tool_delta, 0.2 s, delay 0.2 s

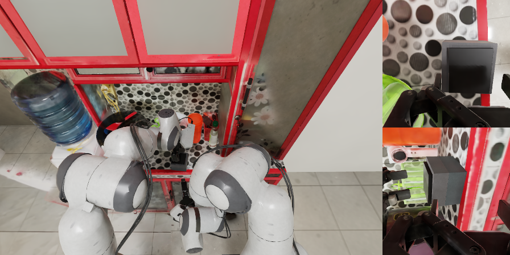R -55 1028 437, -16 31 94, 6 95 -31, 80. L -83 957 587, 10 100 1, -12 2 -99, 81. Camera 1075, -1 78 63, 100 1 0

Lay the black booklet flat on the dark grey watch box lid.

R500500500500500500499 L477541405498499500501
